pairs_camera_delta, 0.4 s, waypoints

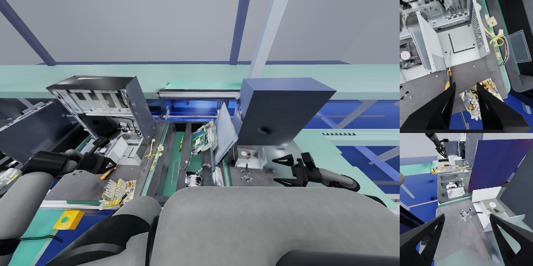R 333 161 489, -88 1 48, 35 -68 65, 90. L -425 148 532, 14 32 94, 95 21 -22, 43. Base. Camera 602, -1 -70 -72

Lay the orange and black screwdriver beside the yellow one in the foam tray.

R: position x=+0 y=+0 z=+0 rotation rx=+0.4 ry=-0.1 rz=+0.0 grip=-1 | L: position x=-48 y=+23 z=+0 rotation rx=+0.0 ry=+1.8 rz=+2.2 grip=+1 | base forward=+0 left=+0 turn_left=+0.0
